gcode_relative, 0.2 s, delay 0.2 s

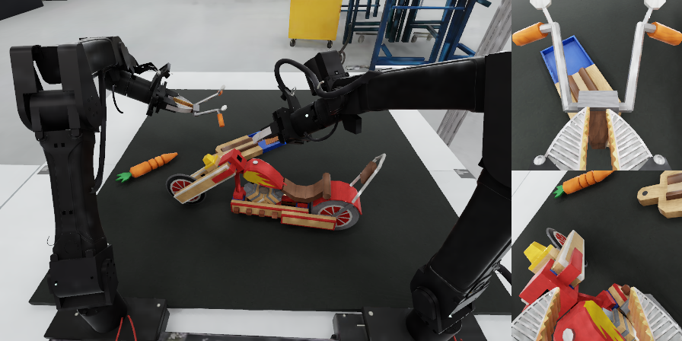R 330 1 206, 23 77 -60, 64 -58 -50, 44. L 473 222 211, 21 -84 -50, -98 -15 -16, 11. Camera -195 -3 566, 75 4 -66, 4 -100 -1

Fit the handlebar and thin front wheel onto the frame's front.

T1 G91 G1 X15.1 Y7.3 Z7.7 A10.7 B6.0 C2.4 S37.6
T2 G91 G1 X-17.3 Y-10.2 Z16.0 A-2.0 B-2.6 C-2.0 S0.0
